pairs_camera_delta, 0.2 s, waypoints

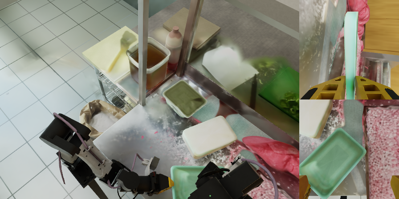R 227 255 717, 36 18 91, 70 60 -40, 94. L 78 319 908, 97 9 23, 24 -55 -80, 10. Camera 1056, 0 -55 -84

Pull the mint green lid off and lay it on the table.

R: position x=+0 y=+0 z=+0 grip=+1 | L: position x=-19 y=+18 z=+27 rotation rx=+0.7 ry=-5.6 rz=+2.1 grip=-10
